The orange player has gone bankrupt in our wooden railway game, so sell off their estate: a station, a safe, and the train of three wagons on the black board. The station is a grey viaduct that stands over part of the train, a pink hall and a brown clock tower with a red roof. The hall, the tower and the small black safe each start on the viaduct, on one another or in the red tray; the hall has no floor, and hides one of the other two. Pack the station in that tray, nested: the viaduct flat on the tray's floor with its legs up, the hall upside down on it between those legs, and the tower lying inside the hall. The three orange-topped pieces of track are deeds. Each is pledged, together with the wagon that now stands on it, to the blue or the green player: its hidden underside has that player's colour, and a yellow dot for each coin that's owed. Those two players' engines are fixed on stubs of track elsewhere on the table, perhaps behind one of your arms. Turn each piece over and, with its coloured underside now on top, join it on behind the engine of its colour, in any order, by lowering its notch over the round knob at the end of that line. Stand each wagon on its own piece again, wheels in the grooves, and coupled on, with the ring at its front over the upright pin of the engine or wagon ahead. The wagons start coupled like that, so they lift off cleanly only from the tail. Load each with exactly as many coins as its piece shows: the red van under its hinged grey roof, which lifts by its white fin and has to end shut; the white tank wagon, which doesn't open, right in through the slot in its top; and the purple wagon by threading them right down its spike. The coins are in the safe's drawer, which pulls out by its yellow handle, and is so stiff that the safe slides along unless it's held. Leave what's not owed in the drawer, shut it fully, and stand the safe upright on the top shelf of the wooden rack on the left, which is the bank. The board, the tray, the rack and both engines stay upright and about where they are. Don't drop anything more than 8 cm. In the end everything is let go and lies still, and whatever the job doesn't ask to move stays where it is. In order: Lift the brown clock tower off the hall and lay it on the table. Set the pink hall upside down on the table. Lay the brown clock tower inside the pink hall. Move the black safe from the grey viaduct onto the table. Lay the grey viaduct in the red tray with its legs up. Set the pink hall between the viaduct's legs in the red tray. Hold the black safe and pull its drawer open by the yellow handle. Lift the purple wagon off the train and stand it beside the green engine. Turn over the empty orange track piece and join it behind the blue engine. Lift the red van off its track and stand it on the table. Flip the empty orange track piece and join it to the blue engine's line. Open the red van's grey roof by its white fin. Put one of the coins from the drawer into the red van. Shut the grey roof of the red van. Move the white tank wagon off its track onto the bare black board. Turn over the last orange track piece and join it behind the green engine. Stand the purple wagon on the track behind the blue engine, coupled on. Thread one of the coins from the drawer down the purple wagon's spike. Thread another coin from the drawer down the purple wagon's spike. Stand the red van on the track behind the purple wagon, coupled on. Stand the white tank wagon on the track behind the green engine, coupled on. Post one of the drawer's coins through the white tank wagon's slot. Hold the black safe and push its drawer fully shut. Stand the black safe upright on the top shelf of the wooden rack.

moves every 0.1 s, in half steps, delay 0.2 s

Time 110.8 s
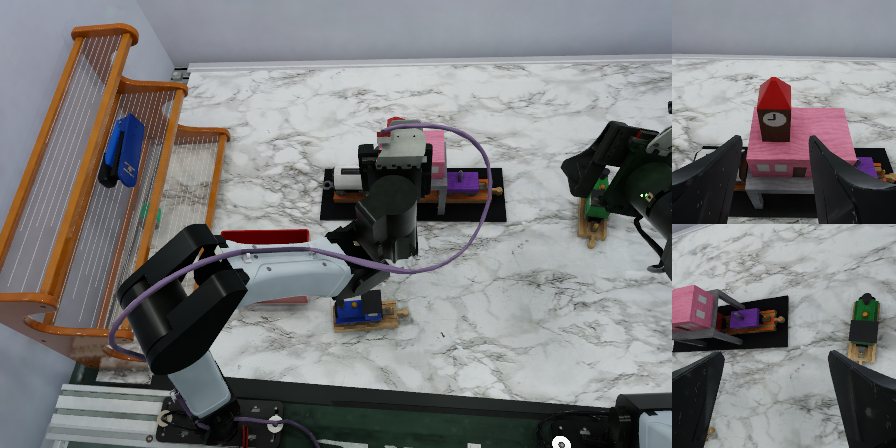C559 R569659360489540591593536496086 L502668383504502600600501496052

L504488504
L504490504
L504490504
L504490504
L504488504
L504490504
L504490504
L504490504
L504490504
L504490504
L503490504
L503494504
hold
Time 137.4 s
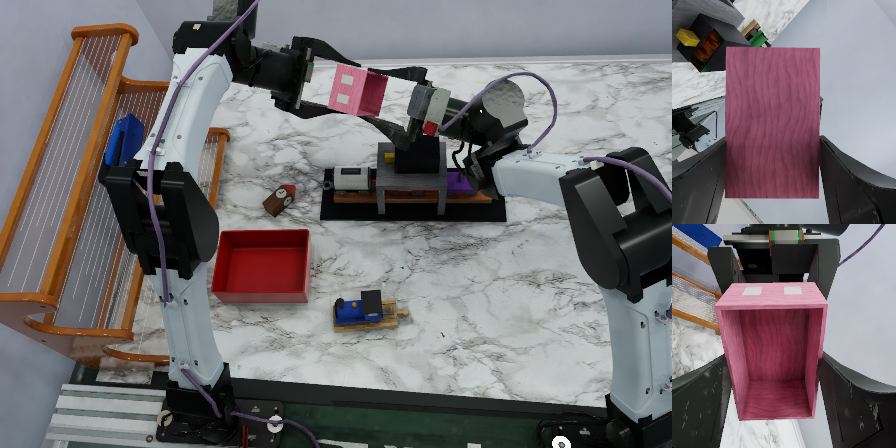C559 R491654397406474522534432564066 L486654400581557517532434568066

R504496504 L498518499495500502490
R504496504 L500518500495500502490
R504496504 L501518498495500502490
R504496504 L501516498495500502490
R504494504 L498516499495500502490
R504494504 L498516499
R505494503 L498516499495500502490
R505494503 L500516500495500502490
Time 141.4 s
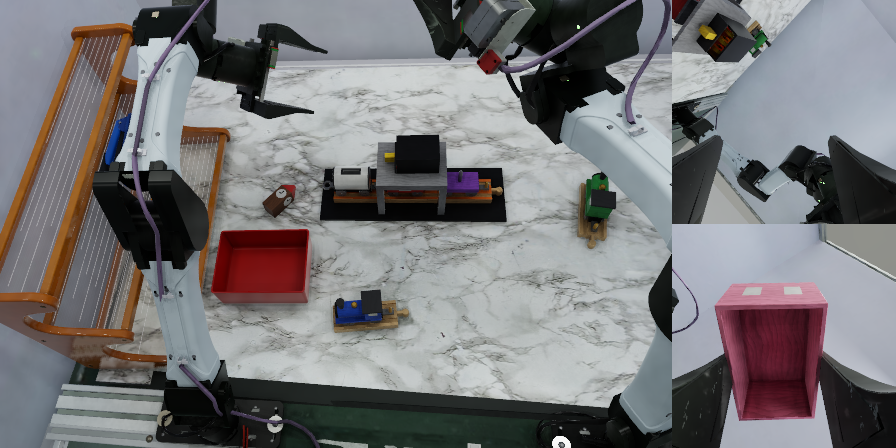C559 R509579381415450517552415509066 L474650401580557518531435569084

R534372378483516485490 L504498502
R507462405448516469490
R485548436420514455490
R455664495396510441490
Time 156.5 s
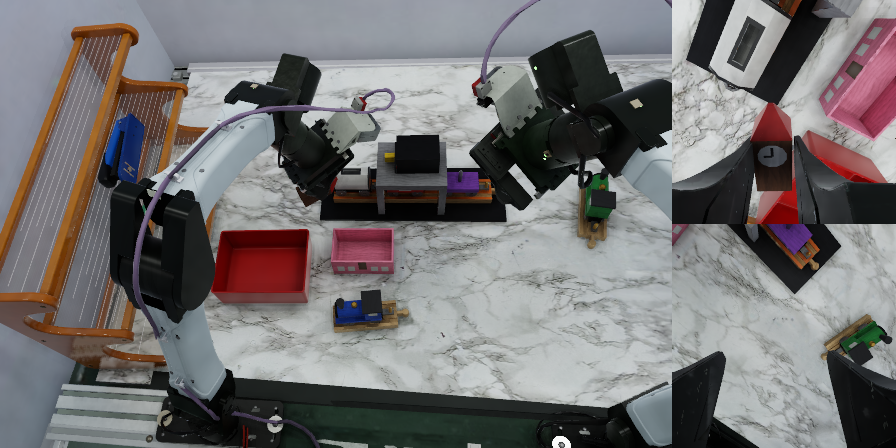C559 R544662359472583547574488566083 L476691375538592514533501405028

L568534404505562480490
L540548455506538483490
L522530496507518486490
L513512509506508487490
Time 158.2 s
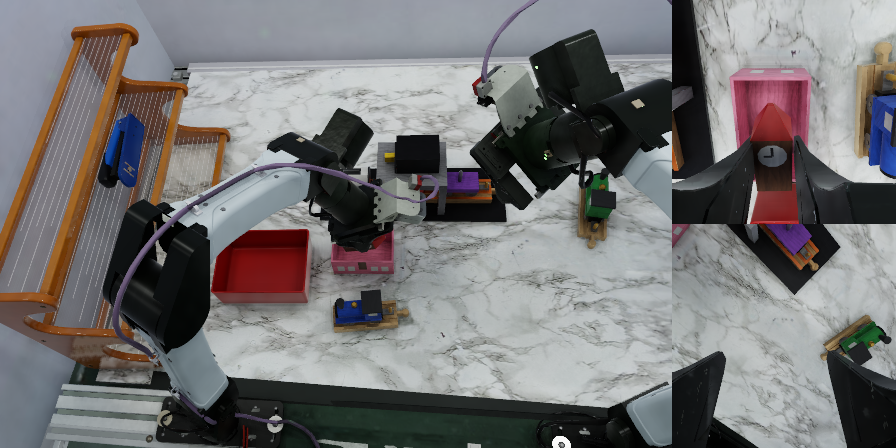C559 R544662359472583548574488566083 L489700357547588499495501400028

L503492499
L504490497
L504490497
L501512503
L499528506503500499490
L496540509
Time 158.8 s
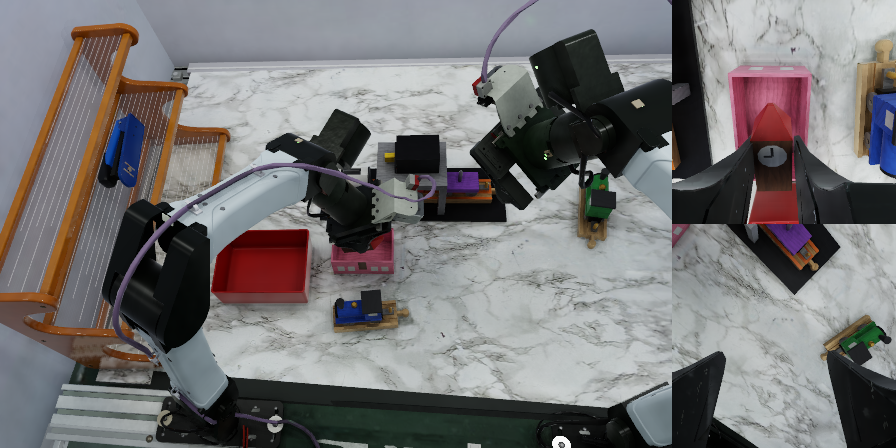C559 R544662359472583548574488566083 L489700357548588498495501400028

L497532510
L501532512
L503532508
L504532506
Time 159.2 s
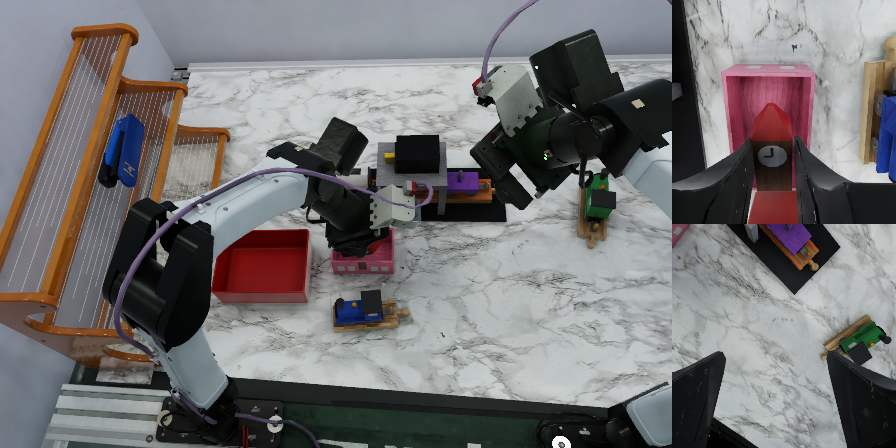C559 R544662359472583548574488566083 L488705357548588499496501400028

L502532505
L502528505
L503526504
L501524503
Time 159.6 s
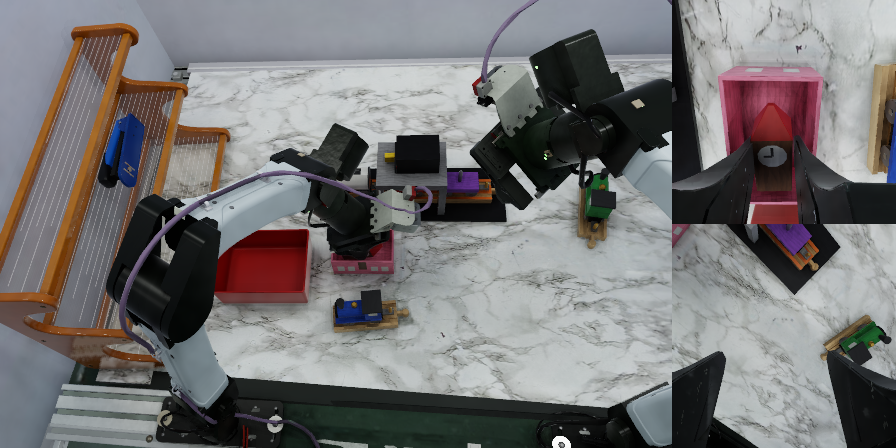C559 R544662359472583548574488566083 L488708358548588499496502400028

L501520503
L501514503
L502508501
L504506497
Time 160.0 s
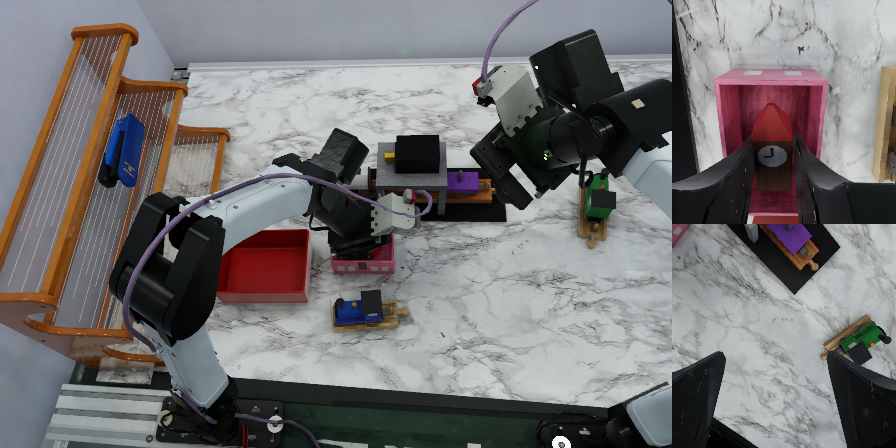C559 R544662359472583548574488566083 L488710358548588500496502400028

L504506497
L504506497
L503506499
L503506499
L503506499
L504506497
L504506497
L503506499
L500506500
L500506500
L501506498
L501506498
L503506499
L500502500
L500500500
L500500500500500500514
L503500499500500500507
L503500499500500500506
hold
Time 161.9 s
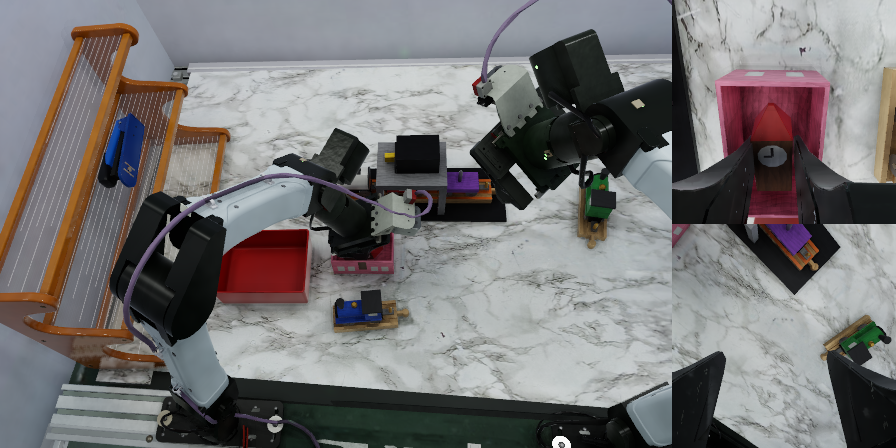C559 R544662359472583548574488566083 L488710358548587500496502400035

hold
hold
R483498516497484501500 L497478501
R465498534494468504500 L492456503503500499500
R443500556492452507500 L485432504
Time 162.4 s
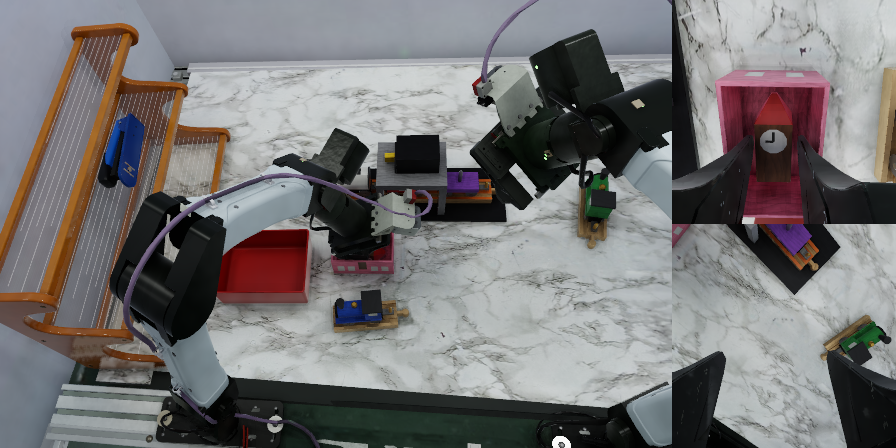C559 R544661359471583548574488566083 L488710358549587500496502400034

R429520565487440507500 L482410504
R418538569487428513495 L477392506507500499500
R409542570488418519495 L474388503507500499500
R406544571495412527493 L478418495
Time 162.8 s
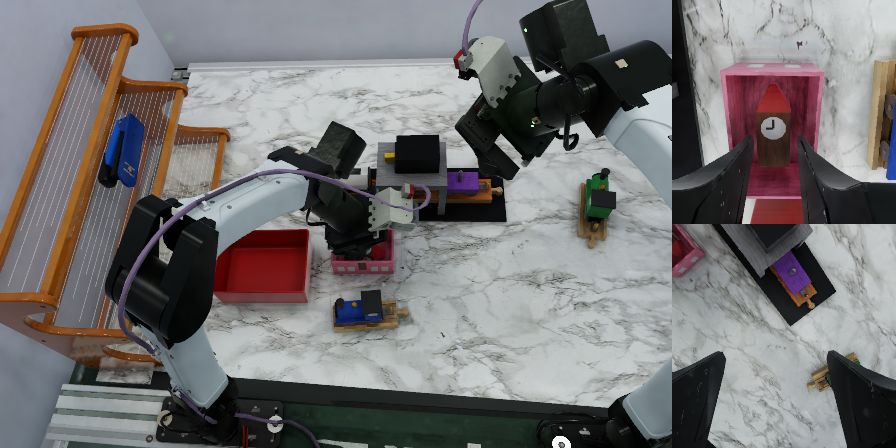C559 R535658372456580541559491580083 L487703359548588501496503400034

R405548569499410533500 L481448493
R413558553503418535500 L487480491498502504500
R419564542504428536500 L492496494496502503500
R436568508499450524500 L497494501
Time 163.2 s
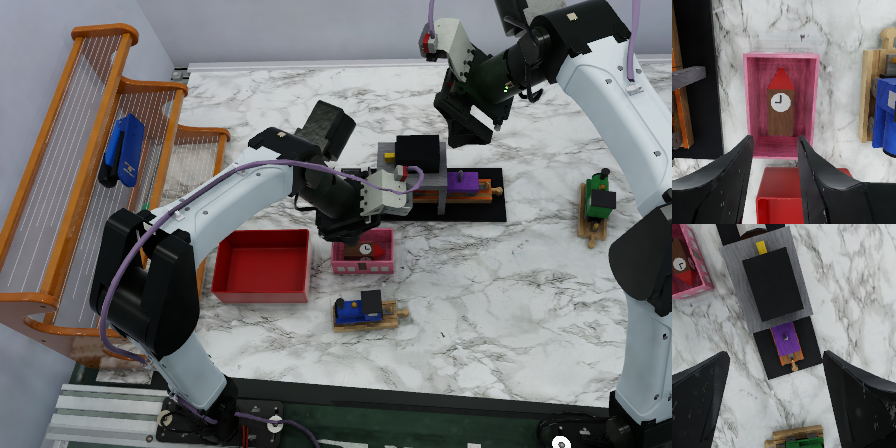C559 R522663389434572523526493596076 L485696358548588501496503400034

R447564489495470513500 L500494504
R464544478495482506500 L502492505
R471532478496488504500 L502492505
R478514482497490505500 L502494505
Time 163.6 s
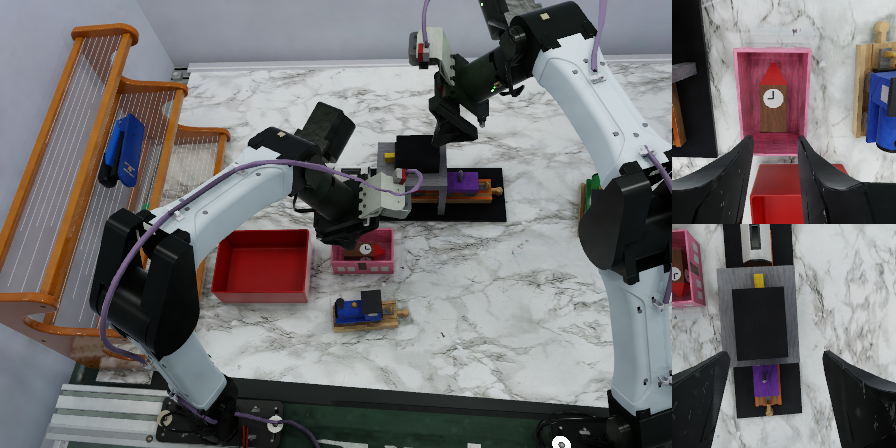C559 R517672393426566512512494599076 L484696357547588500496502400034

R483512485495492506500 L500494504
R488510480493492505500 L502492505
R488512479494492504500 L500494504
R488512479492492503500 L500492504
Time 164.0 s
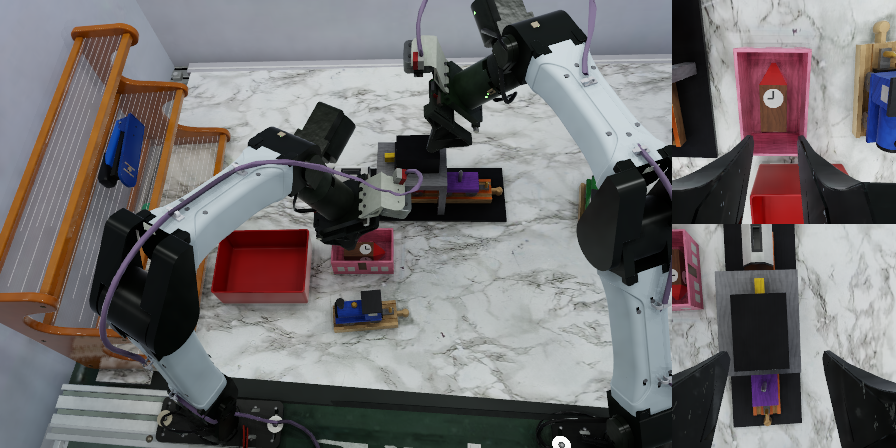C559 R516673393425565512510493599076 L484696357547588500496502400034

R490512479492492503500 L502494505
R490512479492494503500 L502492505
R490512479492494503500 L502492505
R490512479492494503500 L502492505
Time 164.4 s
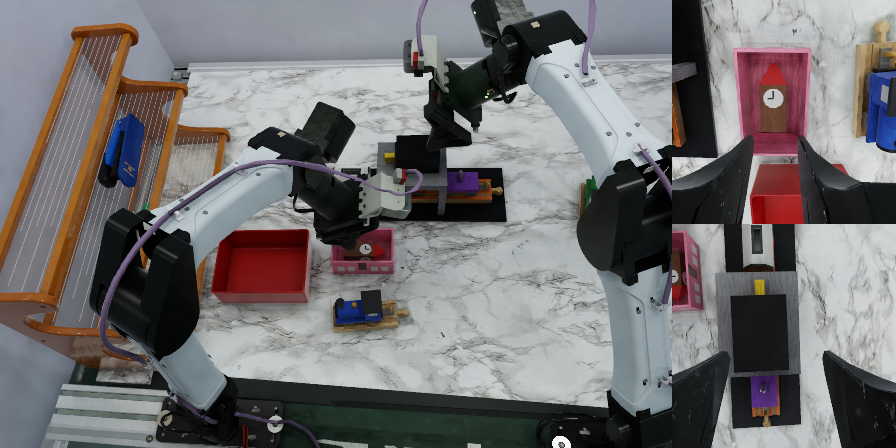C559 R515673393425565513510492599076 L484696357547588500496502400034

R490514479492494503500 L502494505
R490514479492494503500 L502494505
R490514479492494503500 L502494505
R491514478490494502500 L502494505
R491514478490494502500 L502492505
R491512478490494502500 L502494505
R493512479491494500500 L500496504
R493512479491494500500
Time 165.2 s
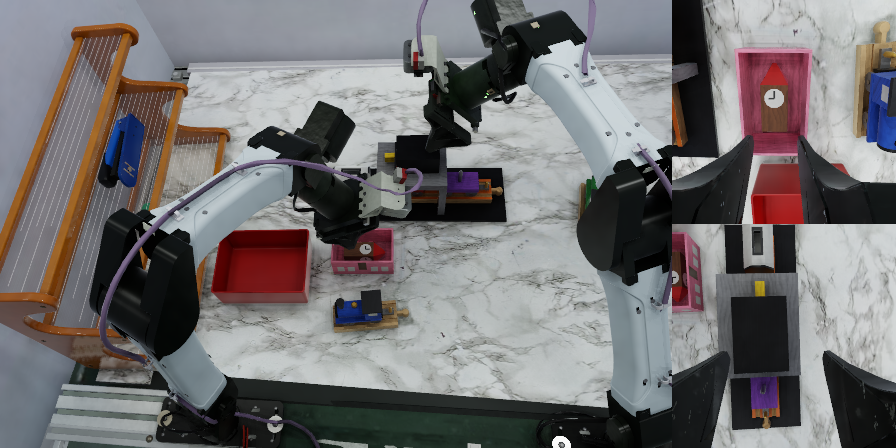C559 R515673393425564512510493599076 L484695358548588500496503400034

R493514479491494500500
R492512480491496500500
R492512480491496500500
R490518479491496500500
R487524478489496499500
R485528477489496499500
R481528475490496497500
R484524478490496497500
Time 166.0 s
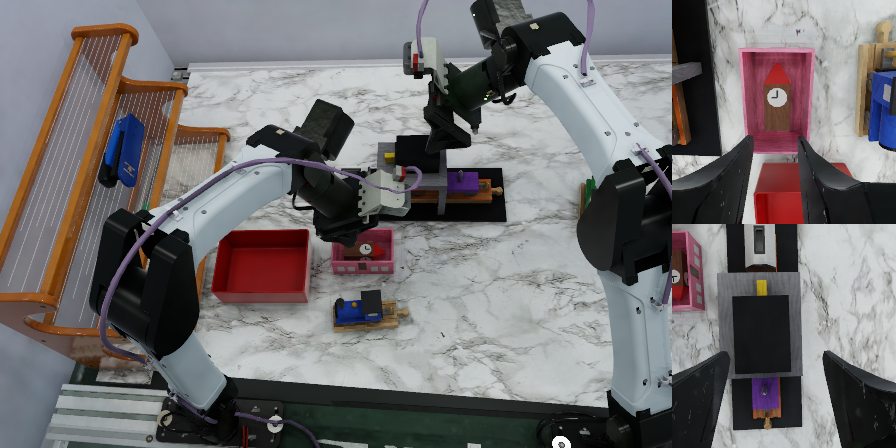C559 R515674392425565511509494599076 L484695358548588501496503400034

R487516482492498498500
R492512485494498499500
R495510488494500499500
R496506489
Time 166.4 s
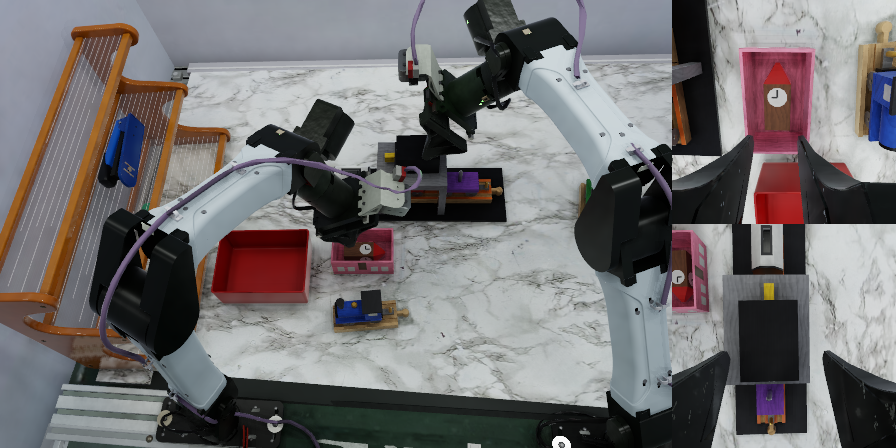C559 R514676391425565509508495600076 L484695358548588501496503400034

R497508487494500499500
R497506487494500499500
R497508487494500499500
R497508487494500499500
R497508487494500499500
R497508487494500499500
R497508487494500499500
R497506487494500499500
R496504489
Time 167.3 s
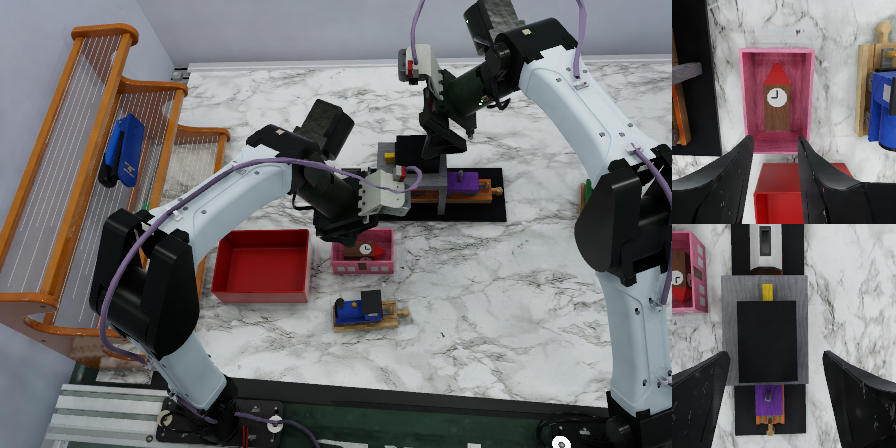C559 R514676391425565509508495600076 L484695358548588501496503400034

R497500492
R497500492
R497498492
R497498492
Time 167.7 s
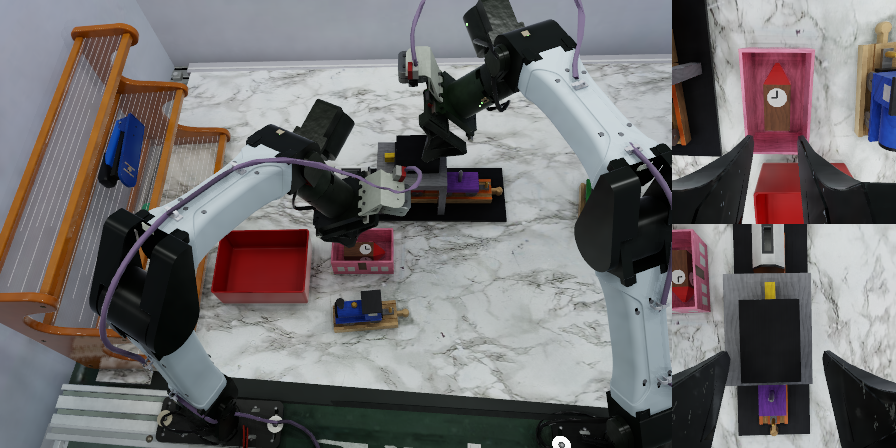C559 R513677391425565509508496600076 L484695358548588500496503400034

R497498492
R497498492
R497498492
R497498492
R497498492
R497498492
R490512493
R486522493
R482528495
R484514501
R487504507505498503500
R489502508
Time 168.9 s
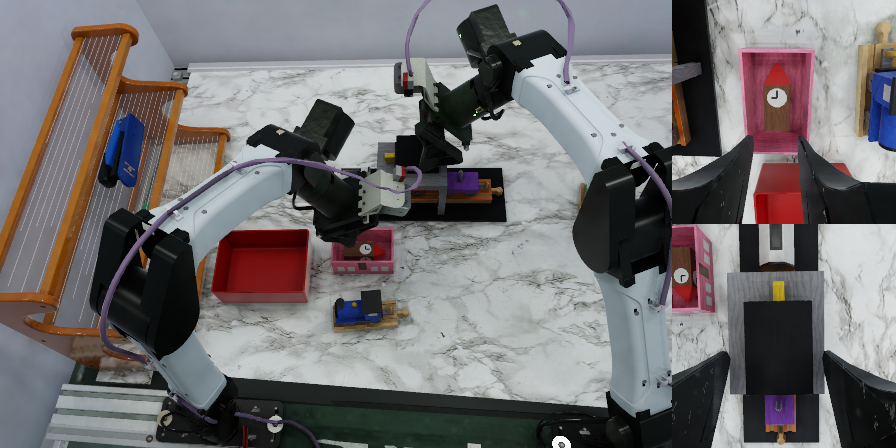C559 R512682389425566506507500600076 L484695358548588500496503400034

R490506506
R489512504
R487514503
R489510504
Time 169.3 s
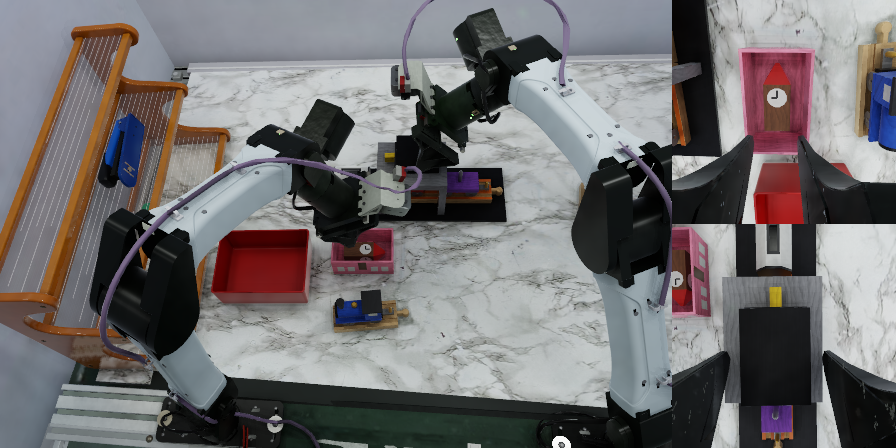C559 R511683390425566507507498600076 L484695358548588500496503400034

R492506503
R495504502
R499502502
R499498502
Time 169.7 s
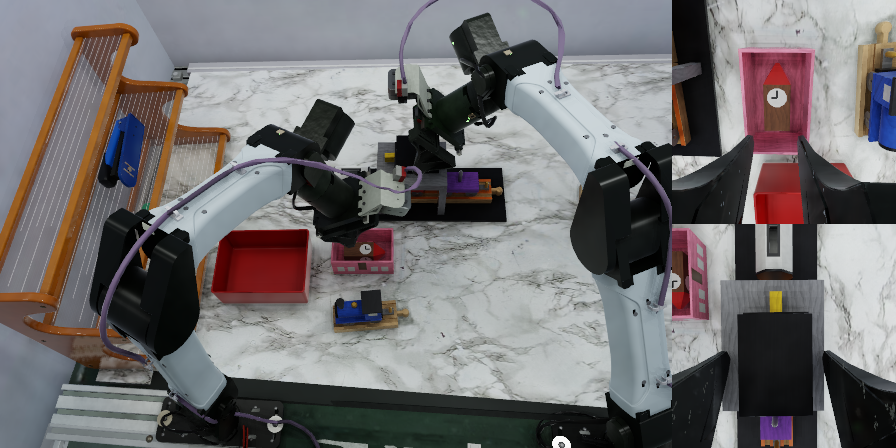C559 R510685390425565507507498600076 L484695358548588500496503400034

hold
R499496502
R499496502
R499496502
R499496502
hold
R499496502
R499496502
R499496502
R499496502
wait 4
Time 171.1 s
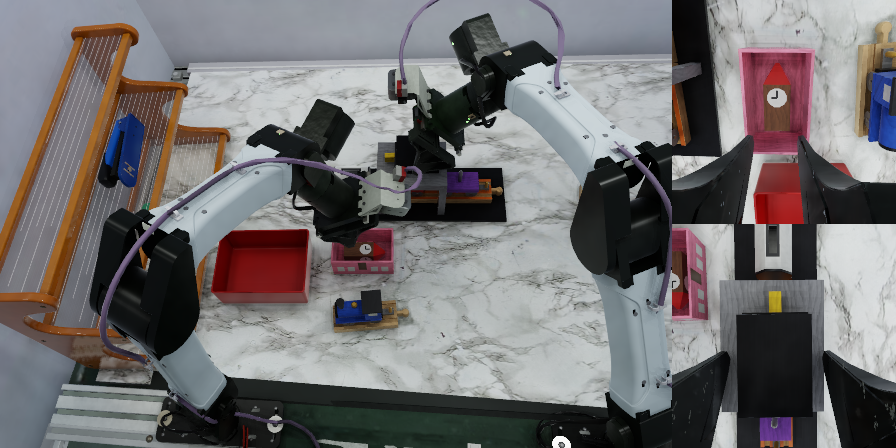C559 R510684390424565507507497600076 L484695358548588500496503400034

hold
hold
hold
R501502498498500499460
R500502500500500500460
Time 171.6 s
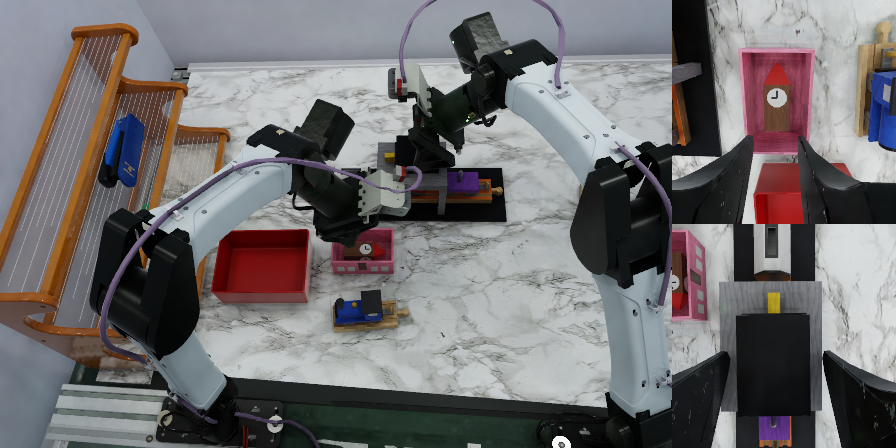C559 R510684390424565507507497600076 L484695358548588500496503400034

R500502500500500500460
R500504500500500500460
R500504500500500500460
R500504500500500500460
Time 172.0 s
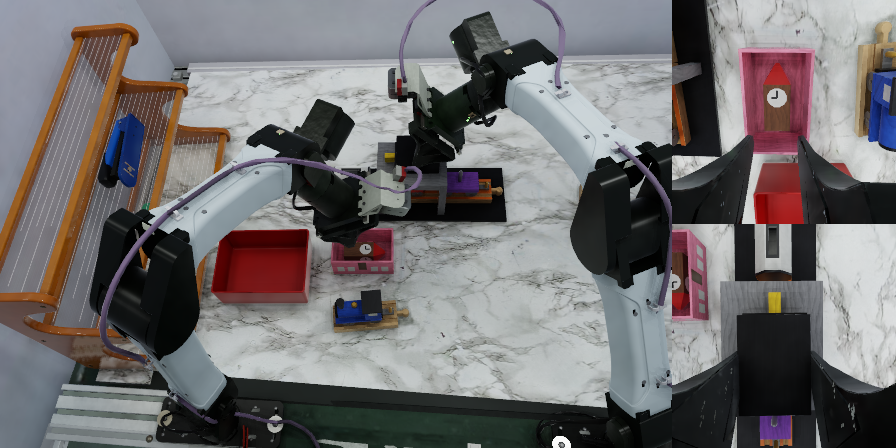C559 R510684390425565507507498600052 L484695358548588500496503400034

R501478498502500501490 L476480495503482504500
R502452496504502502490 L451462491505464507500
R502438496 L425434485509444504500
R499430502502502501490 L405414479514428503500
R501408498505502503490 L396414470513416500500
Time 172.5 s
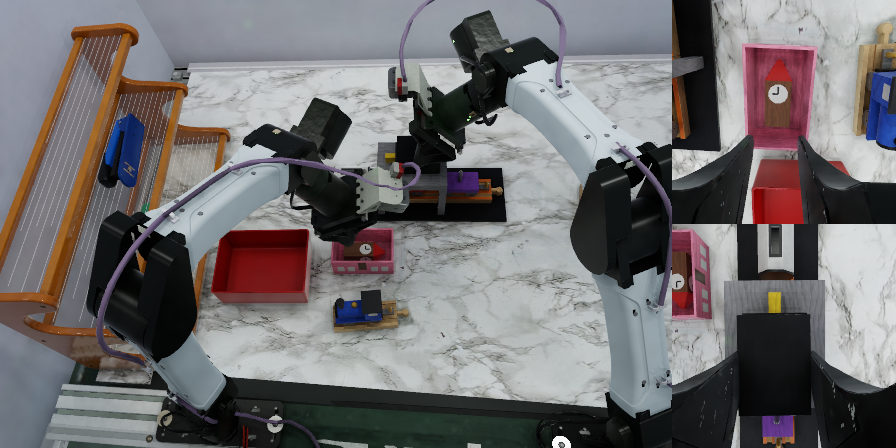C559 R510681390425565507507498600052 L481691358548588506505504400034

R504398493507502504490 L395426465512412499500
R519386471515500505490 L405452466506418496500
R531370455523500507490 L417470469504426497500
R546384422520500505490 L443492480500446500500
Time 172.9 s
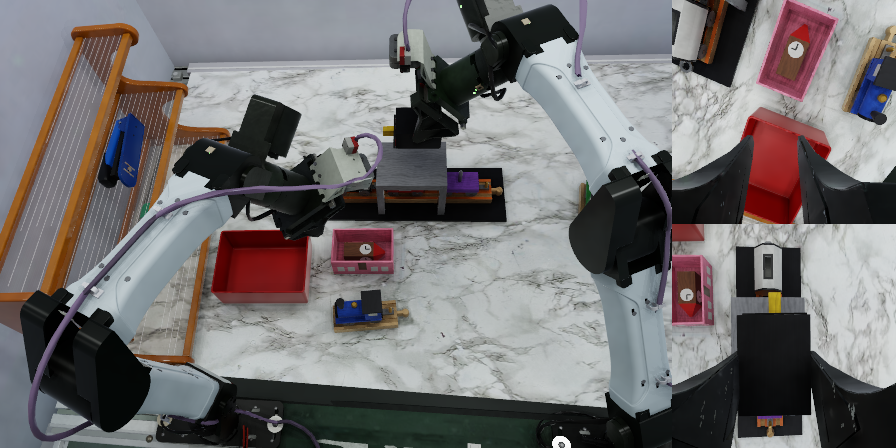C559 R510664390423562512508490599052 L468675355545583532540513409034

R558384397521500504490 L463506488498464504500
R553470412511500501490 L481514497498482504500
R541560445504500497490 L491518500498490504500
R526644475496500496490 L493516501498494504500
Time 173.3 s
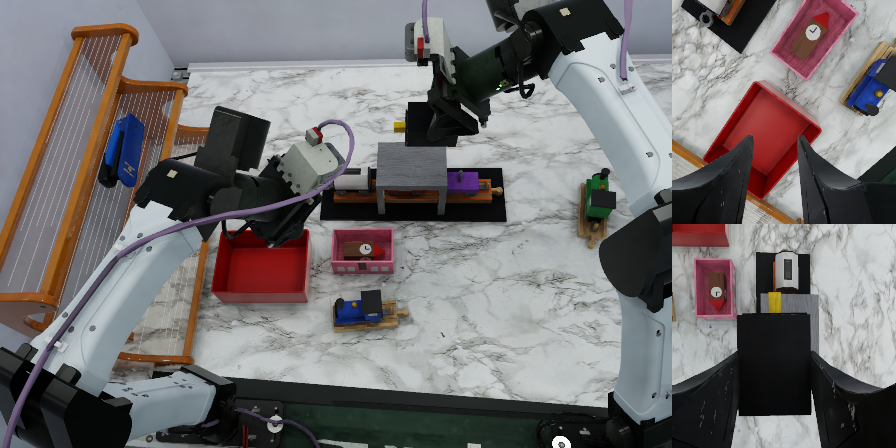C559 R516649375422561514507485599052 L463672352541582540556512418034

R515684496494500495490 L491514500498494504500
R516674495501500498490 L491514500498494504500
R519642485513500502490 L493514501498494504500
R522620479520500505490 L493514501498494504500
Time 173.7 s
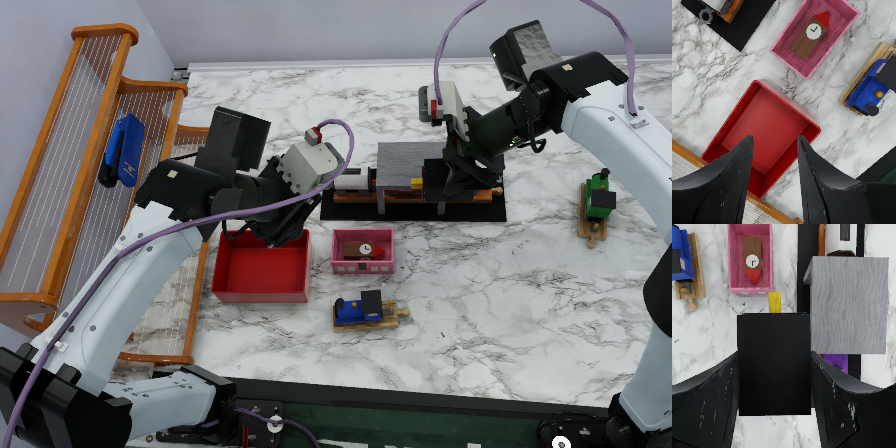C559 R520678364426568503505501600052 L463672352541582540556512418034

R521610477521500506490 L493514501498494504500
R514600494520502505490 L493514501500494504500
R508596506517502506490 L491514500500494504500
R503570521517502506490 L491514500500494504500
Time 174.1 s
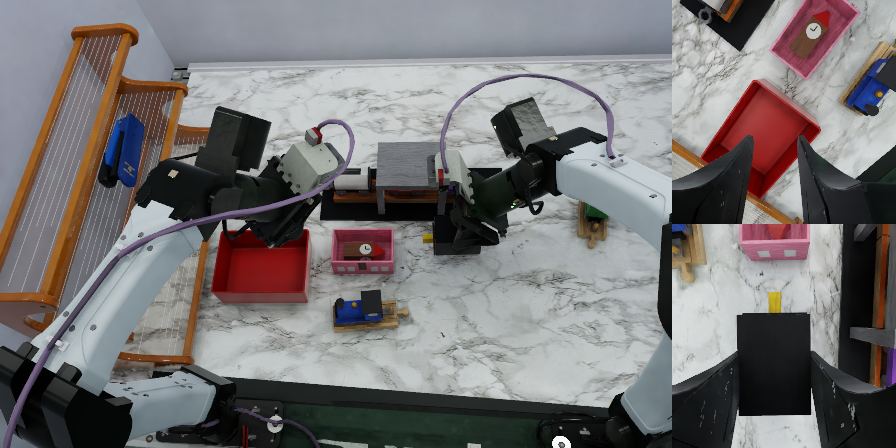C559 R524700354427569501505503600052 L463672352540582540556512418034

R500556527515502505490 L493512501500494504500
R501538525512502504490 L493510501501494503500
R502526519508500502490 L493510501501494503500
R503514513505502503490 L493510501501494503500
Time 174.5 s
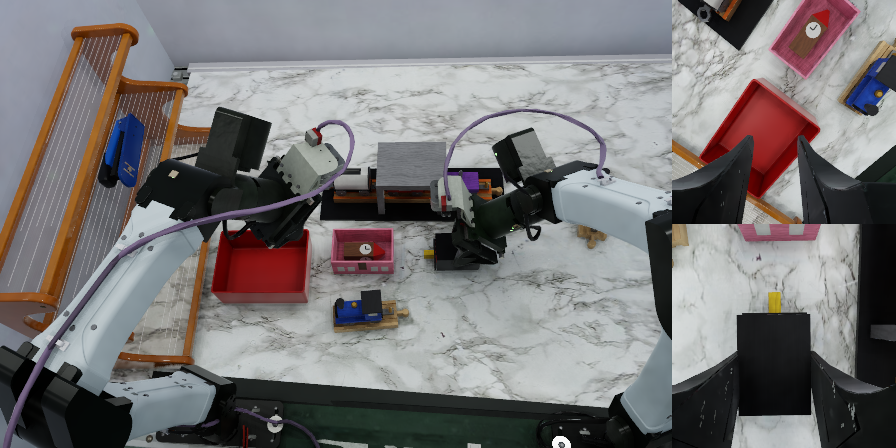C559 R524708355426567505505498600052 L463673352540583540557512418034

R501508507 L493510501501496503500
R502508505 L493510501
R504510504 L493510501
R504510504 L493510501
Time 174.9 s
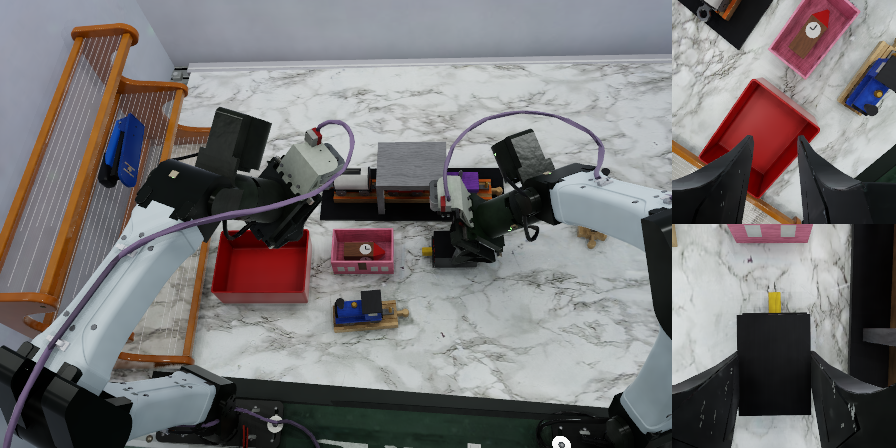C559 R523708356426567506505496600052 L463673352540583539557511418034

R506510505 L492510503
R506510505 L494506504
R504510504 L495500506504496502500
R504510504 L496496507504496502500
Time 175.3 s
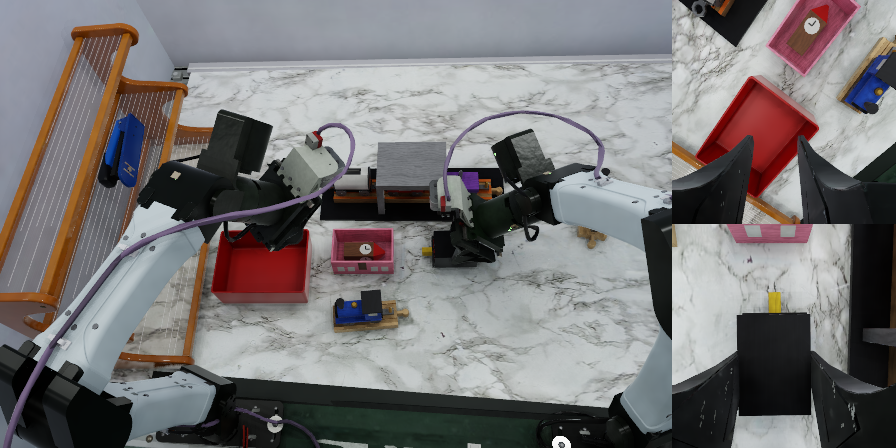C559 R523708356426567506505496600052 L463674352539584538557511418034

R506510505 L496496507504496502500
R506510505 L496496507
R504510504 L499496506
R504510504 L499496506
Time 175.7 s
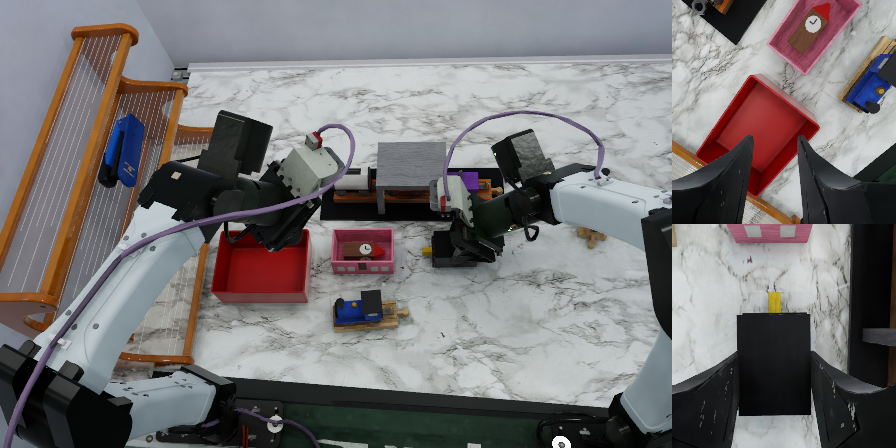C559 R523708356426567506505496600052 L462675352539584538557511419034

R506510505 L499496506
R506510505 L499496506
R504510504 L499496506
R504510504 L499496506
R504510504 L500496504
R506510505 L502496505
R506510505 L503496504
